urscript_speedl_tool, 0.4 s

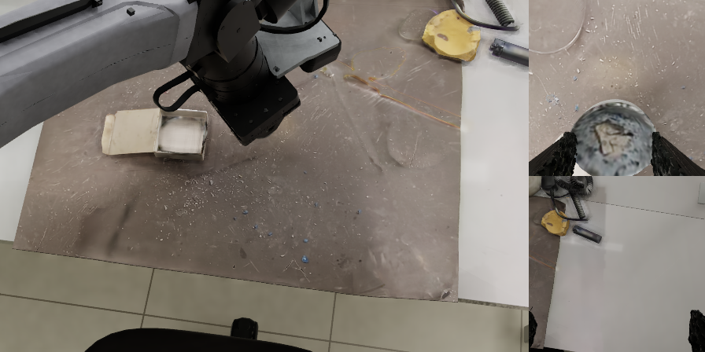R 354 408 282, -1 88 48, 100 1 1, 94. L -23 644 312, 14 99 9, 59 -1 -81, 47. Camera 715, -2 94 35, 100 2 0

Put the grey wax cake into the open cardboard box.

speedl(in_tool([0.000, 0.000, 0.000, 0.00, 0.00, 0.00]), a=5) # right
rq_move(0) # right
speedl(in_tool([-0.054, -0.056, -0.003, 0.01, -0.45, -0.11]), a=5) # left
rq_move(137) # left
